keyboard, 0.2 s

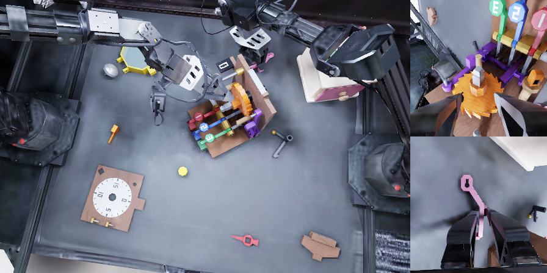R 149 699 378, 47 80 -36, 39 -56 -73, 11. L 37 559 230, 72 62 -32, -30 69 65, 38. Camera 718, -1 97 23, 100 1 0

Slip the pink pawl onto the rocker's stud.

R> x11
